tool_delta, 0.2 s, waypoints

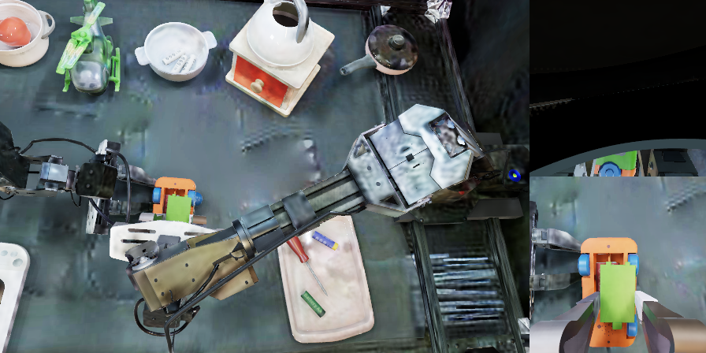R -30 621 152, 4 86 51, 100 -2 -4, 34. L -71 699 213, 91 41 2, 5 -16 99, 22. Camera 713, 16 92 35, 99 -17 0

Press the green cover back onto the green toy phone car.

R503498497501500501488 L500500500500500500478
